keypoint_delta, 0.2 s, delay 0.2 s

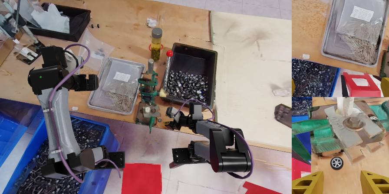R 114 845 297, -79 53 30, 35 0 94, 39. L -266 559 355, 0 87 50, 100 -1 3, 93. Camera 884, 0 89 46, 100 0 0

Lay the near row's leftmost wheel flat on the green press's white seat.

R477522502496493494488496487
